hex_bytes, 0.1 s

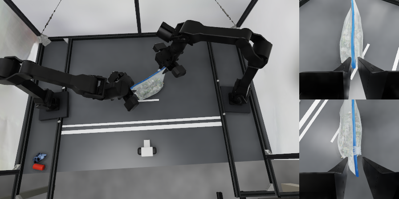R 50 740 410, -39 89 -25, -54 0 84, 24. L -88 753 312, 57 73 37, 56 -1 -83, 8. Camera 876, -1 94 33, 100 2 0

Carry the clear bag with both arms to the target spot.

800800800800800800FFF800800800800800800FFF
